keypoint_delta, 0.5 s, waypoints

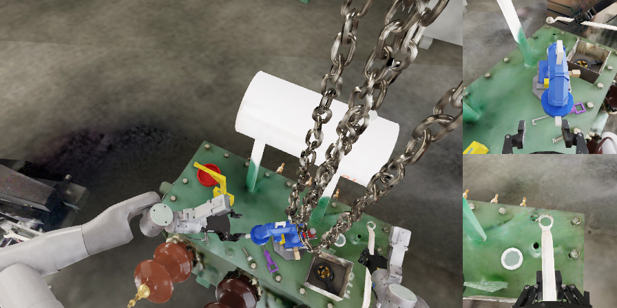R 419 1001 255, 18 72 67, 95 3 -30, 16. L 20 940 320, 83 54 14, 17 0 -99, 51. Camera 1107, 0 86 52, 100 0 0

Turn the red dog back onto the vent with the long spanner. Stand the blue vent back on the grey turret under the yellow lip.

R507557532554495490520492494 L443534513504498505497498512
